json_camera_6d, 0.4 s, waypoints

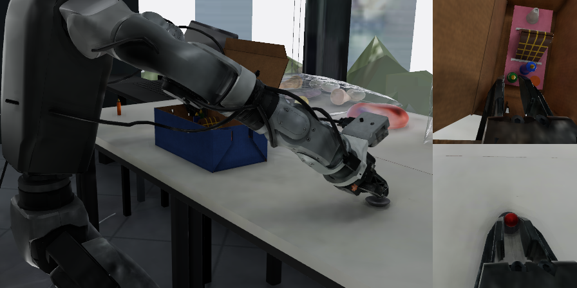R 246 71 859, 64 42 64, 61 22 -76, 19. L -35 -64 1179, 38 92 -13, -72 20 -66, 20. Camera 326, 0 -96 -27
{"right": {"position": [0.246, 0.071, 0.859], "rotation": [0.460, -0.881, 0.112, 0.612, 0.223, -0.759], "gripper": 0.019}, "left": {"position": [-0.035, -0.064, 1.179], "rotation": [0.578, -0.344, -0.740, -0.723, 0.205, -0.660], "gripper": 0.020}}

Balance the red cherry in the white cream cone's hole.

{"right": {"position": [0.212, 0.028, 0.884], "rotation": [0.395, -0.890, 0.226, 0.750, 0.171, -0.639], "gripper": 0.005}, "left": {"position": [-0.041, -0.100, 1.172], "rotation": [0.579, -0.347, -0.738, -0.726, 0.194, -0.660], "gripper": 0.019}}
